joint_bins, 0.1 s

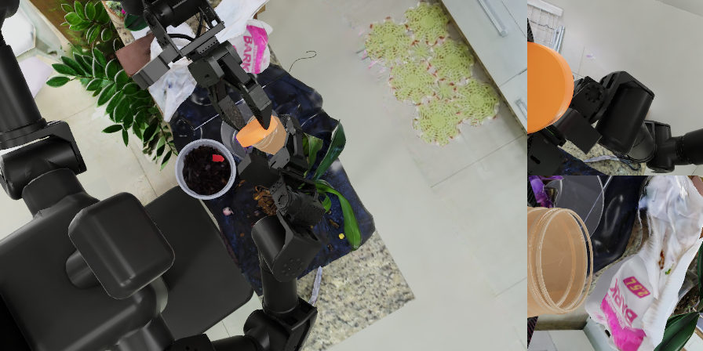R joints -36 -18 34 -128 25 40 77, 432 87 163, 23 79 -57, 83 15 54, 78. L joints 24 122 38 -109 49 -41 -39, 377 40 392, 4 -90 -44, -37 39 -84, 74. Camera 271 -133 1198, 8 13 -99, 83 -55 0

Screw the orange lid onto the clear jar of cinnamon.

128 128 128 128 128 128 128 149 113 126 107 119 141 142 133 148
